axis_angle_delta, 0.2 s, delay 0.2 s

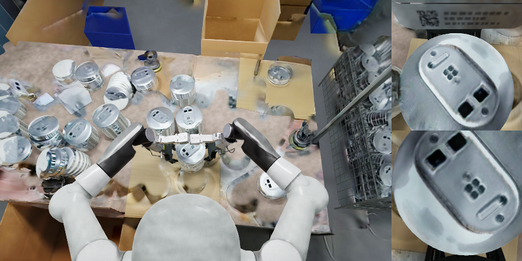R 462 -64 92, -2 43 -90, 100 4 0, 51. L 453 87 95, 1 -44 -90, -100 -5 1, 51. Camera 70 -24 1214, 41 1 -91, 0 -100 -1

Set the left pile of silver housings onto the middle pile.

right position: -0.1 0.1 -0.3; rotation: 0.57 -0.23 0.79 0.3; gripper: 6.4
left position: 0.2 0.0 -0.4; rotation: 0.29 -0.93 0.22 0.7; gripper: 5.0
